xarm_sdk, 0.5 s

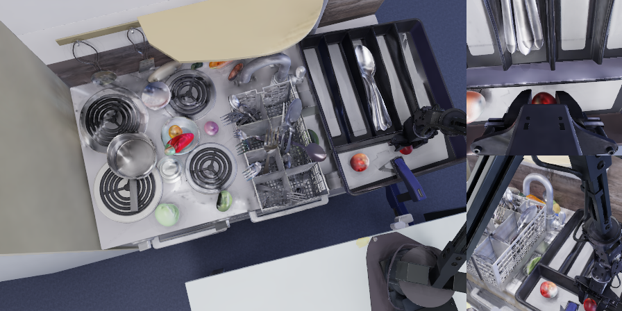R 243 -139 42, -9 2 -100, -12 -99 -1, 29. Camera 148 301 995, 19 -6 -98, -30 -95 0
arm.set_servo_cartesian([243.2, -138.7, 41.9, -179.7, 5.0, -7.1])
arm.set_gripper_position(487)

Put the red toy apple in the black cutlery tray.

arm.set_servo_cartesian([238.0, -138.8, 22.0, -179.8, 5.2, -7.1])
arm.set_gripper_position(668)
